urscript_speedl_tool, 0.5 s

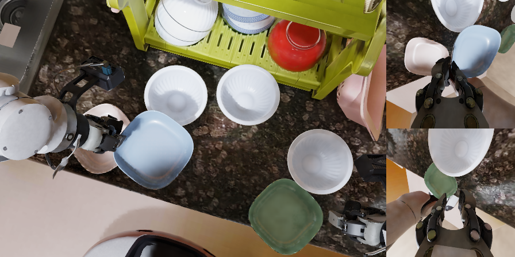R 261 723 -12, -39 89 23, 92 39 7, 28. L -135 704 125, 41 91 6, 82 -34 -45, 1. Camera 812, 0 98 20, 100 0 0

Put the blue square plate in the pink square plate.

speedl(in_tool([0.000, 0.000, 0.000, 0.00, 0.00, 0.00]), a=5) # right
rq_move(198) # right
speedl(in_tool([-0.012, -0.199, -0.012, -0.16, -0.16, 0.44]), a=5) # left
rq_move(255) # left
